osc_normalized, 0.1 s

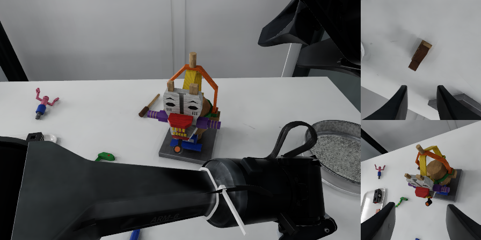R 259 -143 357, 73 38 -56, 6 -86 -50, 50. L 281 -174 80, 61 -18 -77, -21 90 -38, 30. Camera -2 -21 470, 76 1 -65, 0 -100 -1

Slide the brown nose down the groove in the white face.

[0.000, 0.000, 0.000, 0.000, 0.000, 0.000, 0.00, 0.000, -0.015, -0.017, 0.058, -0.021, -0.051, 0.40]
